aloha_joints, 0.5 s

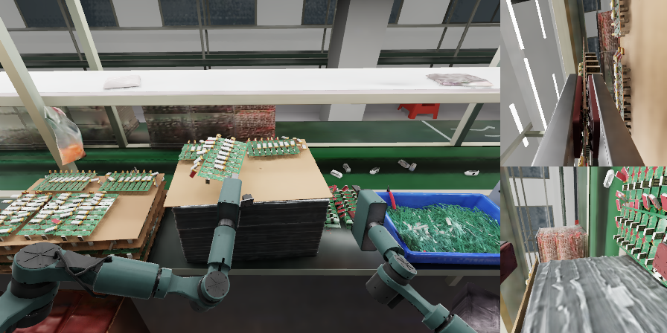R joints 126 -85 52 75 -39 -41 -27, 729 -324 190, 98 -3 -22, -22 1 -98, 85. L joints 10 93 24 -77 23 86 -19, 676 49 323, 99 -8 15, 16 12 -98, 2. Base. Camera 157 2 715, 83 1 -56, 0 -100 -1
[0.173, 1.620, 0.422, -1.341, 0.401, 1.493, -0.331, 0.02, 2.204, -1.479, 0.911, 1.313, -0.685, -0.719, -0.467, 0.99, 0.000, 0.000, 0.000]

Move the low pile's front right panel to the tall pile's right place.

[0.285, 1.941, 0.305, -0.918, 0.364, 1.389, -0.309, 0.00, 2.204, -1.479, 0.911, 1.313, -0.684, -0.719, -0.467, 1.00, 0.000, 0.000, 0.000]
